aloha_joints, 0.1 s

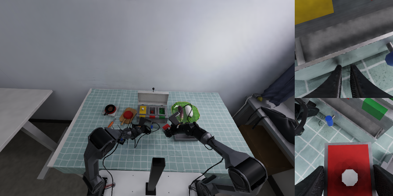R joints 25 81 -49 14 30 -22, 300 -115 148, 43 35 -83, 63 -78 0, 60. L joints -38 108 -52 -71 -11 58, 374 57 42, 62 -23 -75, -37 -93 -2, 11. Camera -110 38 865, 70 0 -71, 2 -100 2
[-0.662, 1.884, -0.906, -1.241, -0.200, 1.015, 0.11, 0.442, 1.413, -0.863, 0.238, 0.525, -0.391, 0.60]

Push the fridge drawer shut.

[-0.630, 1.904, -0.959, -1.273, -0.183, 1.059, 0.10, 0.442, 1.413, -0.863, 0.238, 0.525, -0.391, 0.54]
